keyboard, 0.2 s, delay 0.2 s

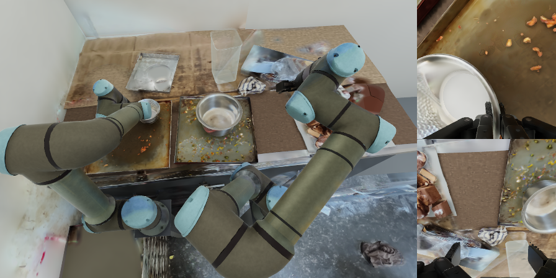R 304 608 522, -2 88 47, -100 1 -5, 88. L -413 954 633, 14 98 15, -65 20 -74, 9. Camera 1321, -2 89 46, 100 2 0

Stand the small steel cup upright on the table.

L> d24 r8 w26 x9
